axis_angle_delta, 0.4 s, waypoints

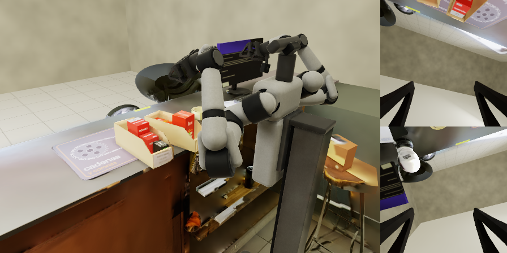R 297 -251 379, 90 -1 -43, 14 95 27, 87. L 276 242 392, 90 0 -43, -14 95 -29, 85. Camera -430 939 615, 62 -67 -41, -73 -68 0

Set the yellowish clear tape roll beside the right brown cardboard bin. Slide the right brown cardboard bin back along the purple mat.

right position: 5.1 0.1 -6.4; rotation: -0.11 0.99 -0.10 8.9; gripper: 7.8
left position: 0.9 -2.7 -6.6; rotation: 0.13 0.98 -0.16 14.6; gripper: 7.5
